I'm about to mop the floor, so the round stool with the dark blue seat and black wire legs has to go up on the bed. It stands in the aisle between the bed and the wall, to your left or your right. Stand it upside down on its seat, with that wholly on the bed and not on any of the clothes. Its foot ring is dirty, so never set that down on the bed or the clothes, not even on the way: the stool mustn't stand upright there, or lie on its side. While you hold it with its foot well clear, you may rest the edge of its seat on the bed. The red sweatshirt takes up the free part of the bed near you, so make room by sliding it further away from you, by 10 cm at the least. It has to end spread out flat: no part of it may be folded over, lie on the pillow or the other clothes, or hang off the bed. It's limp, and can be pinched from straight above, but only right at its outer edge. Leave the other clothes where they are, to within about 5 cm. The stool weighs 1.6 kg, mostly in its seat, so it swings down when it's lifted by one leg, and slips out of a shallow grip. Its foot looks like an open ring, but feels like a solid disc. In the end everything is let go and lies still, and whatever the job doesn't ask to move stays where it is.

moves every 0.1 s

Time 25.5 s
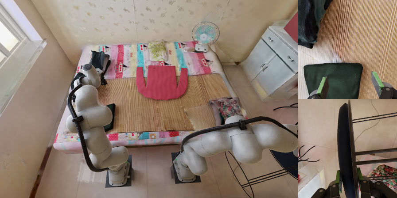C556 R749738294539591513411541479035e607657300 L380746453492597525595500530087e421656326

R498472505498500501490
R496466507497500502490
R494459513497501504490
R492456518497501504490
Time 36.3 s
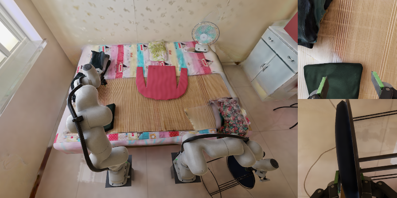C556 R741878289500600500403500475039e651738305 L380746453492597525595500530087e421656326

R497494499501500499490
R497487499
R498474498
R501463497500501499490
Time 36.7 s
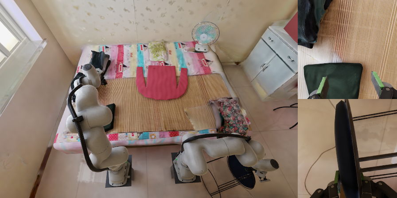C556 R740873288501600501403502476040e651732306 L380746453492597525595500530087e421656326

R501454497
R497452497500500499490
R495447497501500499490
R496442497
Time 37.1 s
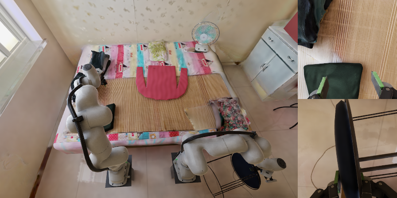C556 R740854287504600501403504476040e649714307 L380746453492597525595500530087e421656326

R496437497501501499490
R496436497
R494436498500501499490
R494436497
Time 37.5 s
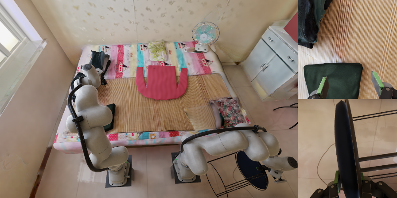C556 R739830286505600502403506477040e643695308 L380746453492597525595500530087e421656326

R493436498
R493436498500501500490
R494435499
R494436499
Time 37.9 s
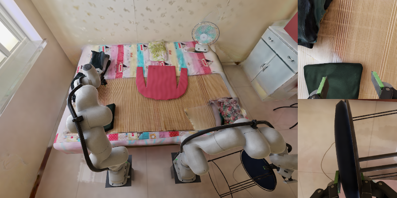C556 R736805285506600502403507478040e633679308 L380746453492597525595500530087e421656326

R494436500
R495436500500500499490
R495435501
R494435501
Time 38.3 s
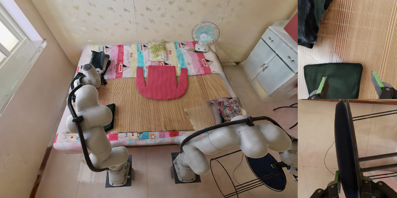C556 R735781285508600502403508478040e623668307 L380746453492597525595500530087e421656326

R494436503
R495436503
R497435503500501499490
R496434504
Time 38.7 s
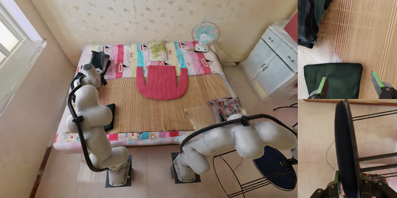C556 R733757287508600502403508478040e613660305 L380746453492597525595500530087e421656326

R495435506
R495435508
R496439512500500499490
R497442514
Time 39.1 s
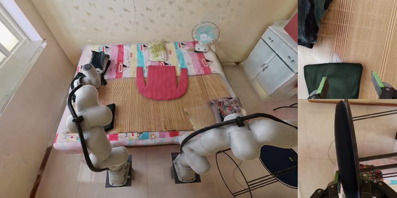C556 R731733291509600502403509478040e606656303 L380746453492597525595500530087e421656326

R497450514
R498456513
R499465511
R499469510
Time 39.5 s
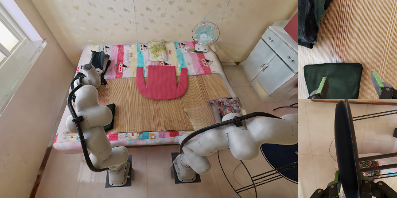C556 R730719296509600502403509478040e604655303 L380746453492597525595500530087e421656326

R498477507
R499482504
R500489501
R500492500
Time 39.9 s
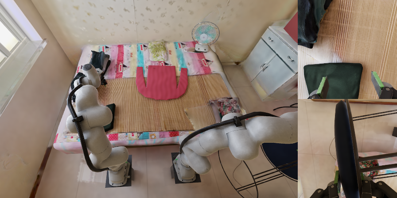C556 R729715297509600502403509478040e604655303 L380746453492597525595500530087e421656326

R500493500
R500492500
R500492500
R500492500
R500494501
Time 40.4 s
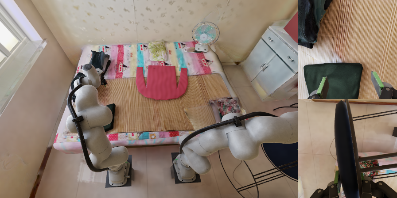C556 R729714297509600502403509478040e603655303 L380746453492597525595500530087e421656326

R500498500
hold
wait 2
R501498510
R500497518
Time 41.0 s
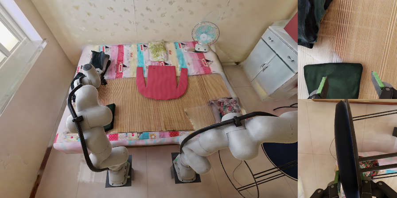C556 R729713299509600502403509478040e603655303 L380746453492597525595500530087e421656326

R499495534
R497494541500501499490
R495492551
R494491557
